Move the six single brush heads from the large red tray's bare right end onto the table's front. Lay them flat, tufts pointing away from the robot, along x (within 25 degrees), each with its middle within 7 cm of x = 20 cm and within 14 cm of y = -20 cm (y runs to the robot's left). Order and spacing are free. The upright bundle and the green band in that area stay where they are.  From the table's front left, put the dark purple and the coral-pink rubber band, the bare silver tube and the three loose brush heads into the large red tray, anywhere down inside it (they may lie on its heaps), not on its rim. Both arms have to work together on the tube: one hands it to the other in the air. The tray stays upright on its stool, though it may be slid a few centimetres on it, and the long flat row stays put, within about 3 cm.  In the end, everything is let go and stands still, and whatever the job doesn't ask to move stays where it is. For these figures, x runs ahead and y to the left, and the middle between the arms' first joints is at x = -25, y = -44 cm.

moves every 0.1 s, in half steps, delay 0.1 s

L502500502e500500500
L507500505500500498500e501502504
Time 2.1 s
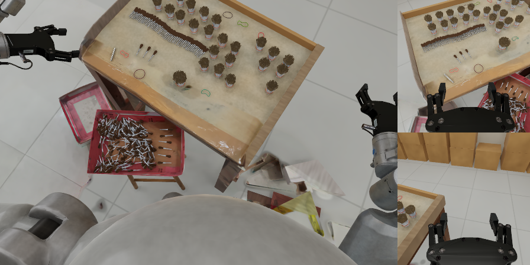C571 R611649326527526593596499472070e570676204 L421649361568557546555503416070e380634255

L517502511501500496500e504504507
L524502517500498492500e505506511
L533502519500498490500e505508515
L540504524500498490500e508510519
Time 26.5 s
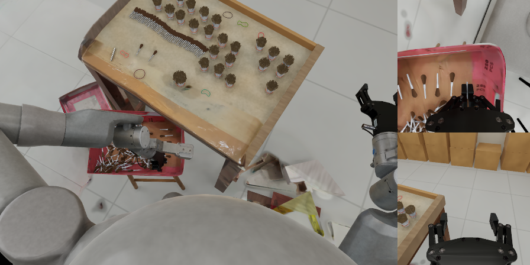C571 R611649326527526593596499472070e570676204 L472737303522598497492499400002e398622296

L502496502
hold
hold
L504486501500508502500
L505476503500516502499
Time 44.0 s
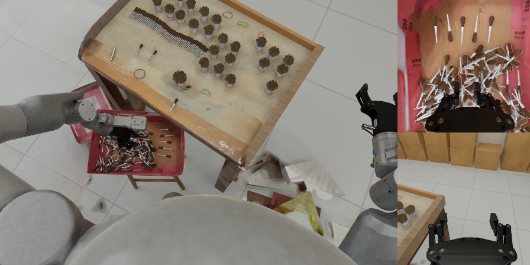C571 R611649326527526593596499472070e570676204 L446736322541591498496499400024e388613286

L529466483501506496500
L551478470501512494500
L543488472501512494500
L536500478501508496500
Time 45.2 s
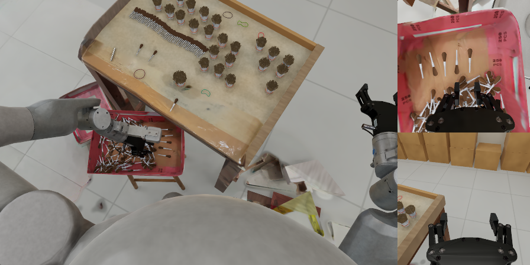C571 R611649326527526593596499472070e570676204 L461733313546589493485500401024e389613288

L505508487
L506508489498502500500
L508504492
L507502494
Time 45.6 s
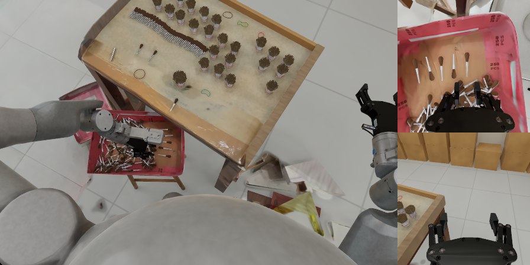C571 R611649326527526593596499472070e570676204 L462734311546588492484499401024e389615288

L502502498
hold
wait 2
L515514495500502500489
L529526494500502500489
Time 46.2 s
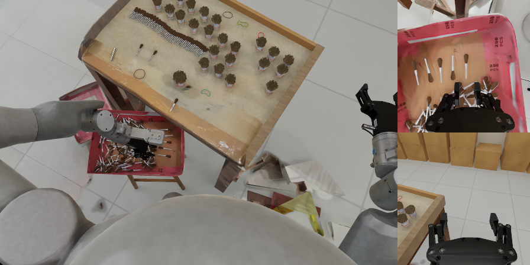C571 R611649326527526593596499472070e570676204 L463735311546588492483499401022e390615289

L528528490500502500492
L521524491
L515520493
L513516495
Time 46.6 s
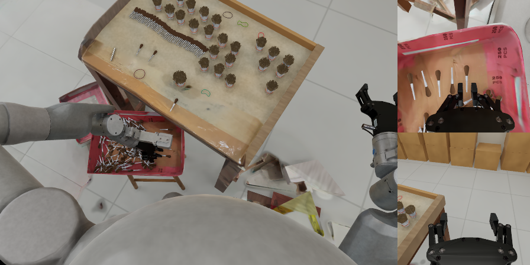C571 R611649326527526593596499472070e570676204 L469739310546588492483500402013e394618293

L509514496
L504508499
L500508500
L500510500
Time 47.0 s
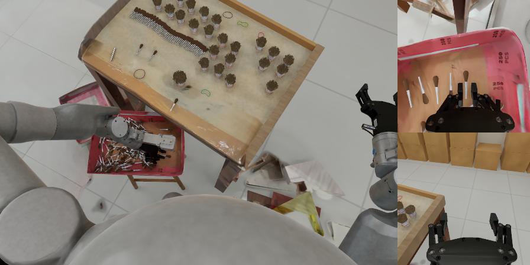C571 R611649326527526593596499472070e570676204 L470741309546588492483500402013e396619295

L502512500
L502514500
L500512500
L498506498
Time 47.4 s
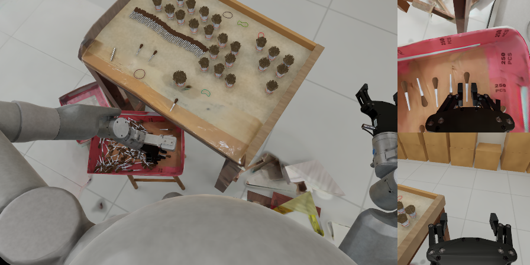C571 R611649326527526593596499472070e570676204 L471743309546588492483500402013e397620296

hold
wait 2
L498504500500500500494
L498506500500500500494
L500506500
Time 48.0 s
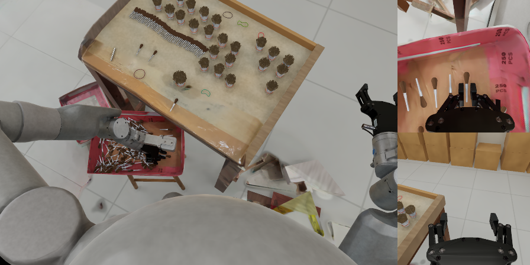C571 R611649326527526593596499472070e570676204 L471744309546588492483500402008e398621296

hold
hold
L497502497
L497502497
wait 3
L499502496500500500496
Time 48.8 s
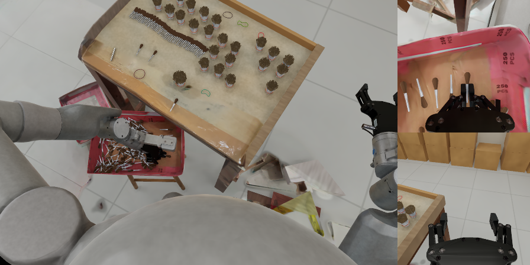C571 R611649326527526593596499472070e570676204 L471744310546588492483500402004e398621296

L497502497
hold
hold
L496488499
L492474500
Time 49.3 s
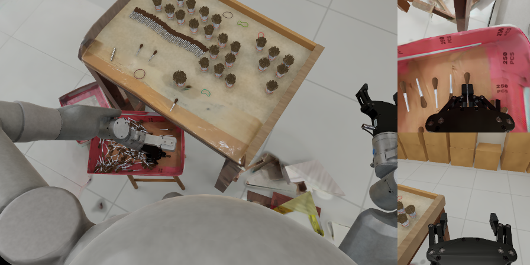C571 R611649326527526593596499472070e570676204 L470744309546588491483500402001e397620295

L485450507
L478436511
L487456513
L499482513
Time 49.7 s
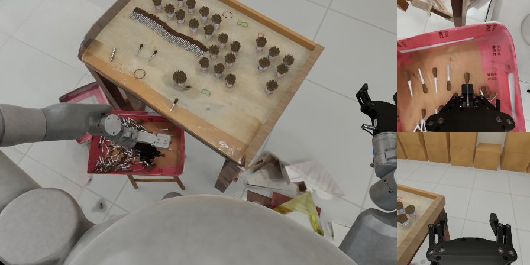C571 R611649326527526593596499472070e570676204 L466735309546588491483499401001e392616291

L503494505
L503496503
L505496503
L505496503
L503498503
hold
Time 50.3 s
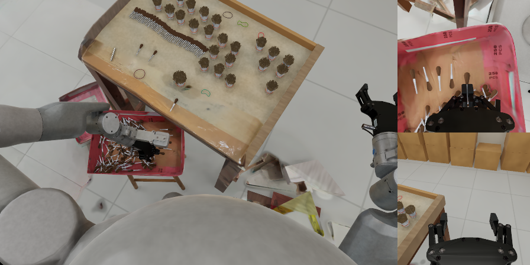C571 R611649326527526593596499472070e570676204 L466735310546588492483500402001e391615290

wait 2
L497480507500492500500
L495462513500484500500
L491432523500472498500
L488414529500464498500
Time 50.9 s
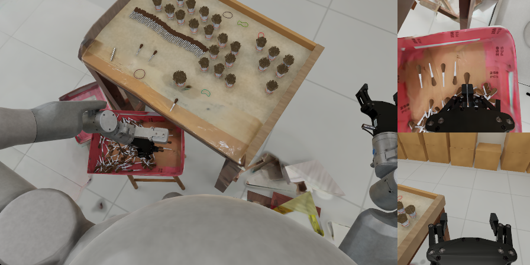C571 R611649326527526593596499472070e570676204 L465728312547588496494499400001e387613284

L487408534502460498500
L489408535502460498500
L489410535502462498500
L490412537503462497500
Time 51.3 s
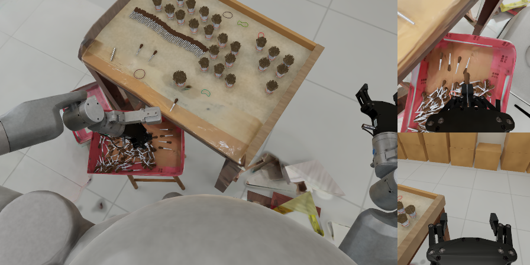C571 R611649326527526593596499472070e570676204 L463712318546588508519499402001e380610273

L493420541504460499500
L495428542502462500500
L501440549502464500500
L502450555502462500500
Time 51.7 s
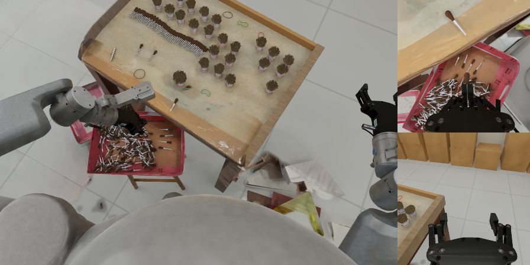C571 R611649326527526593596499472070e570676204 L461696327541588522549499413001e378610265

L509462558502464500500
L514472563502464500500
L515486568500464502500
L514496564500466502500
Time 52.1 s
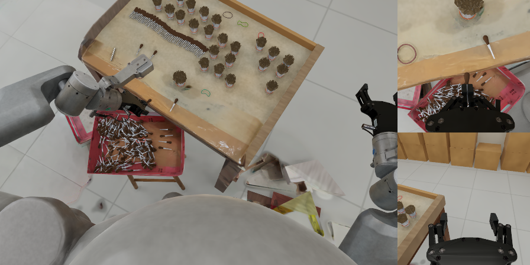C571 R611649326527526593596499472070e570676204 L462691338535588532569499428001e379610270

L511500541500480500500
L509512531500486500500
L507520531498482502500
L506524527498484502500
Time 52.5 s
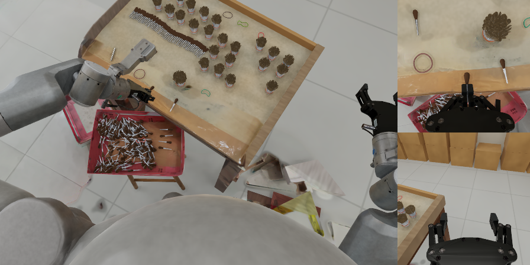C571 R611649326527526593596499472070e570676204 L464691347529588538580500440001e383610279

L507520521498488500500
L501518516498490500500
L500512510500494502500
L499514504
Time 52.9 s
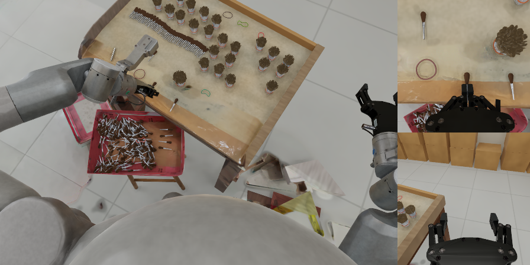C571 R611649326527526593596499472070e570676204 L466694352525588540585500447001e386609284

L500516500
L500516500
L500514500498498500500
L498514500
